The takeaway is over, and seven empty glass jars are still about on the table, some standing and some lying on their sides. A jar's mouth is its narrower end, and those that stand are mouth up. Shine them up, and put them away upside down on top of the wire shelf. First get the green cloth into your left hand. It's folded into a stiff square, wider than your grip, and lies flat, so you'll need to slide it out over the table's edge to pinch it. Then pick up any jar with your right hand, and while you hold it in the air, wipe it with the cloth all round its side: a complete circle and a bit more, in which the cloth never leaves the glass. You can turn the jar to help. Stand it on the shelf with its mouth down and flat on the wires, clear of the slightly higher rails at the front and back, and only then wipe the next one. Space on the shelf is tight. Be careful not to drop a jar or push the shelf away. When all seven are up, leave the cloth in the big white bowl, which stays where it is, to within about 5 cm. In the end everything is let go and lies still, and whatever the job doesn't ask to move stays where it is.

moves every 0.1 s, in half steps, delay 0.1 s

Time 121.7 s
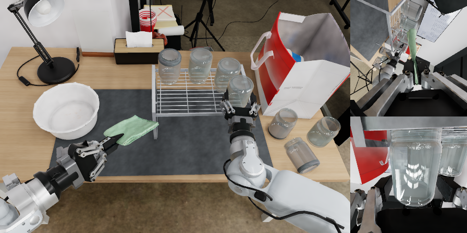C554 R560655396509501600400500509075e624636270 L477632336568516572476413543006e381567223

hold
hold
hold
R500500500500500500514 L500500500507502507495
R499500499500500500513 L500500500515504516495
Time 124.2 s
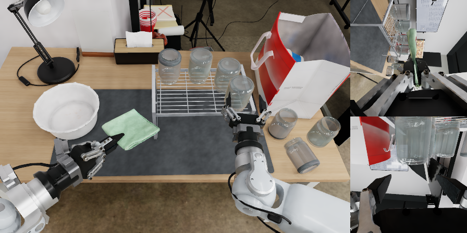C554 R558643381510501600400500510087e630631264 L477632336568517571504402519006e396552230

hold
hold
hold
hold
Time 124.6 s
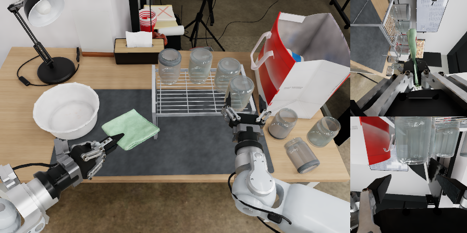C554 R558642381510501600400500510087e630631263 L477632336568517572504402519006e397551231

hold
hold
R507506499493500501514
R514512498483502502514
R524512497473502500510
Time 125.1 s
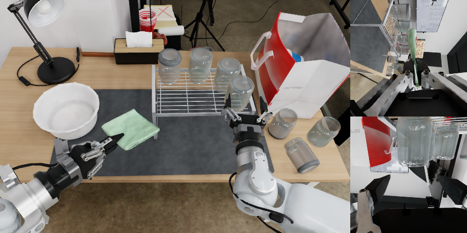C554 R559644381510506599401500510094e630630263 L477632336568517572504402519006e397551231

R527514494466504501500
R533512495466504504500
R531512496466504504500
R537514496466506504500
